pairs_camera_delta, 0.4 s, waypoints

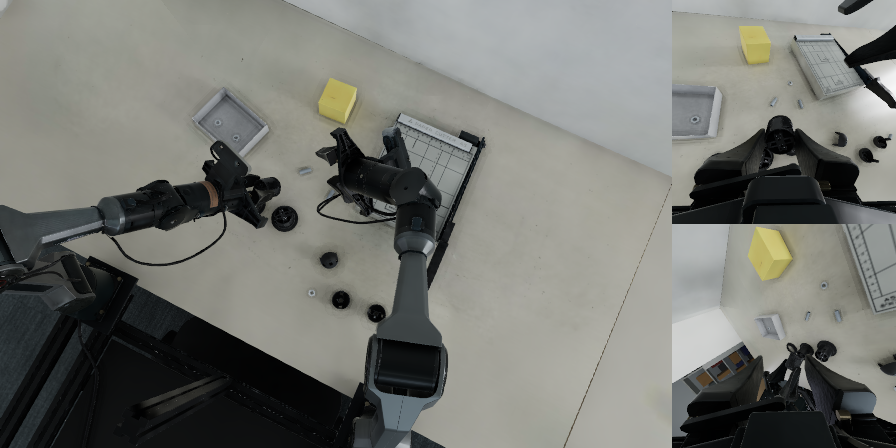R -11 -103 964, -59 -26 76, 31 80 51, 51. L -142 -68 1024, 57 -17 80, 66 67 -33, 36. Camera 1101, 0 -19 -98

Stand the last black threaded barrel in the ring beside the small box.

R: position x=-89 y=+24 z=+7 rotation rx=+9.6 ry=+1.7 rz=-2.7 grip=+1 | L: position x=-60 y=+8 z=+17 rotation rx=+1.5 ry=-12.4 rz=+12.8 grip=-12
